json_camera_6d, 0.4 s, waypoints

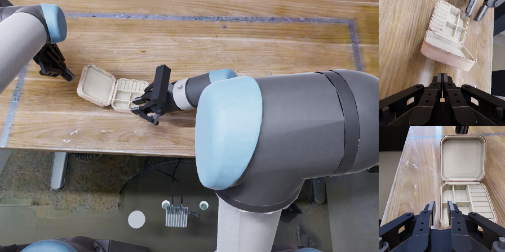R -141 -56 913, -79 13 60, 13 -92 36, 20. L -333 -141 904, 47 53 71, 13 75 -65, 1. Camera 889, 1 -36 -93
{"right": {"position": [-0.141, -0.056, 0.913], "rotation": [-0.602, -0.364, -0.711, 0.128, -0.922, 0.364], "gripper": 0.020}, "left": {"position": [-0.333, -0.141, 0.904], "rotation": [0.874, -0.399, -0.276, 0.134, 0.746, -0.652], "gripper": 0.001}}

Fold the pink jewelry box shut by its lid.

{"right": {"position": [-0.144, -0.053, 0.921], "rotation": [-0.602, -0.364, -0.710, 0.126, -0.922, 0.366], "gripper": 0.020}, "left": {"position": [-0.329, -0.136, 0.911], "rotation": [0.874, -0.400, -0.275, 0.134, 0.743, -0.656], "gripper": 0.000}}
